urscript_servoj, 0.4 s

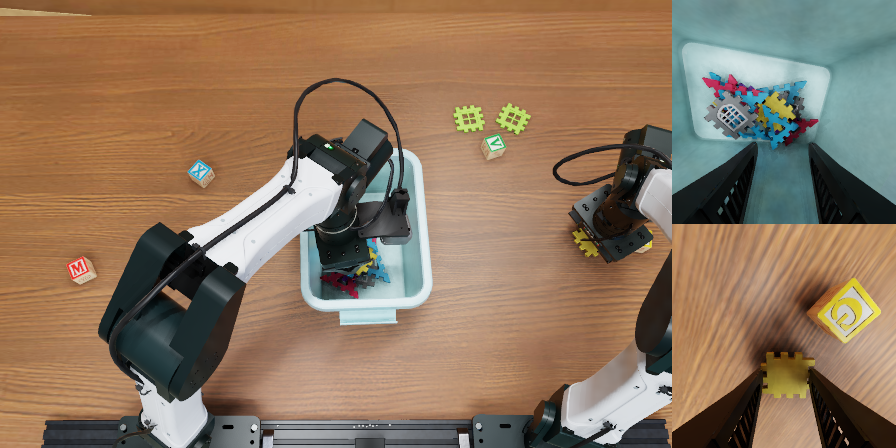R joints -19 106 60 -38 5 41, 306 -374 24, 6 -13 -99, -87 -50 1, 44. L joints -35 109 78 -59 9 44, 264 26 81, -10 -12 -99, -98 -17 12, 51. Camera 13 33 896, 34 1 -94, 0 -100 -1
servoj([-0.3247, 1.8511, 1.0402, -0.6609, 0.0902, 0.7103]) # right
rq_move(140) # right
servoj([-0.6153, 1.9104, 1.3639, -1.0352, 0.1514, 0.7735]) # left
rq_move(122) # left

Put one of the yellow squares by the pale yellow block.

servoj([-0.3277, 1.8583, 1.0254, -0.6450, 0.0759, 0.7008]) # right
rq_move(157) # right
servoj([-0.6195, 1.9213, 1.3616, -1.0330, 0.1540, 0.7806]) # left
rq_move(126) # left
